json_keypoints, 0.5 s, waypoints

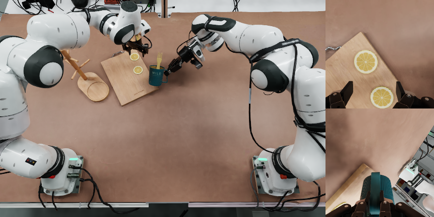R 471 1 101, -54 72 -43, -72 -14 68, 18. L 602 174 90, 5 4 -100, -16 -99 -5, 76. Camera -93 14 1041, 35 1 -94, 0 -100 -1
{"right": {"points": [535.9, -85.8, 152.1, 484.5, 3.6, 87.8, 457.0, -1.6, 114.0]}, "left": {"points": [595.8, 169.1, 210.0, 594.5, 126.4, 88.0, 609.4, 221.1, 92.4]}}

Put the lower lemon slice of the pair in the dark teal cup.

{"right": {"points": [536.1, -85.7, 152.1, 478.1, 2.4, 94.0, 463.7, -0.3, 107.7]}, "left": {"points": [637.4, 197.8, 157.8, 629.0, 150.2, 38.0, 645.0, 244.7, 37.7]}}
